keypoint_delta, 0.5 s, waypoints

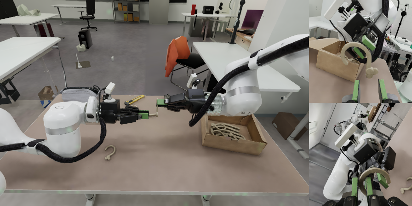R 32 351 463, -100 -1 -1, -1 87 50, 9. L -22 392 443, 100 0 0, 0 -35 -94, 29. Camera 577, 2 60 80, 100 -3 0

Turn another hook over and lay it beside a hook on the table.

R503500502499508505499493496 L495498501501502504501498496
